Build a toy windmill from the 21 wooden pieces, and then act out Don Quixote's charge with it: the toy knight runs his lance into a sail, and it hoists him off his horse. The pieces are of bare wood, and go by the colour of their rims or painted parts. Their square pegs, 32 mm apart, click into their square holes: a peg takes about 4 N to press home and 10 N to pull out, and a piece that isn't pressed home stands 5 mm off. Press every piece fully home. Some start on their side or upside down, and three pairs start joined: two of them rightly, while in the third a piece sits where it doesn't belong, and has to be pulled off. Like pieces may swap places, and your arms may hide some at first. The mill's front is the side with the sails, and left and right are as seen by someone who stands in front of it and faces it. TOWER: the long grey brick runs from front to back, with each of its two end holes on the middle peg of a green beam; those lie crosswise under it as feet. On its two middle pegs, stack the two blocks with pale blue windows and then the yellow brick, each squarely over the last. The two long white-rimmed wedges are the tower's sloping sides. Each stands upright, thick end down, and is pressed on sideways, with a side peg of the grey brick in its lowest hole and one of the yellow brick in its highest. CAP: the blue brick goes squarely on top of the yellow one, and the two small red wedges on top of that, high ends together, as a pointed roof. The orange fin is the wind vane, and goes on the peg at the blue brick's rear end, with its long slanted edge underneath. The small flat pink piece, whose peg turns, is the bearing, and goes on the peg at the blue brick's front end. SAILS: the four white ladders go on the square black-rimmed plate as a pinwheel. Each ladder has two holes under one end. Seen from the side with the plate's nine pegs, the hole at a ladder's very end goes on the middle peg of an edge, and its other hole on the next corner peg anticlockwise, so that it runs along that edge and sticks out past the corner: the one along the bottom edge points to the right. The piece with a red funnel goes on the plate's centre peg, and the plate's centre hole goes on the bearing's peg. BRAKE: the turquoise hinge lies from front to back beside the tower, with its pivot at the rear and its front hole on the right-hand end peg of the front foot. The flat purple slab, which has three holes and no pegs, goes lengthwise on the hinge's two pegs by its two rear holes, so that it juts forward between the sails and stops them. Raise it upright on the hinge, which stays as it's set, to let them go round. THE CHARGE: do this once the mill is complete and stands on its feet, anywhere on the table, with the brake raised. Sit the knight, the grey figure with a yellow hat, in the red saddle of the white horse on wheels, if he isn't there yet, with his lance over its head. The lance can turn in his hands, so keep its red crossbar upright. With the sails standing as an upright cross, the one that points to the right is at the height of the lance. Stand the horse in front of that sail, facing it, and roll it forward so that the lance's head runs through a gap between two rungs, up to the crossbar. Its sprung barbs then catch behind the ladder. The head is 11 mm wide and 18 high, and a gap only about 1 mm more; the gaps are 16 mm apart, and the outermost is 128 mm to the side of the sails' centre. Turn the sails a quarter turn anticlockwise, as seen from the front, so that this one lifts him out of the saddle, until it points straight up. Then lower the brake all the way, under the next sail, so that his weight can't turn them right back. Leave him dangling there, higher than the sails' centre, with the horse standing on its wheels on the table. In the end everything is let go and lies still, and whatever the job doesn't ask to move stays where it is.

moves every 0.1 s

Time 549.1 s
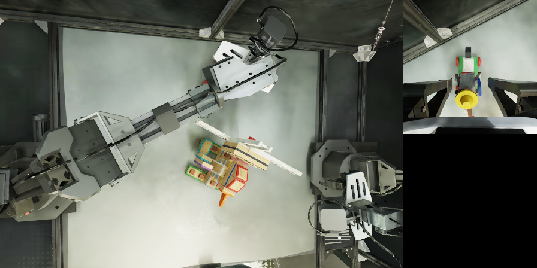C604 R613631209501600498518498402046 L553648291515595527411500546053

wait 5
L499497499
L499494498
L499486496
L499479495
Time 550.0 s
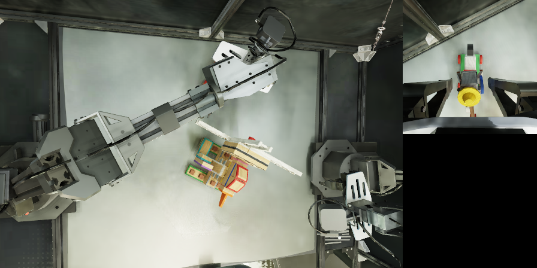C604 R613631209501600498518498402046 L552648291513596526411499546053

L500467493
L500458492502500497500
L502445491503501495500
L504438488504502494500
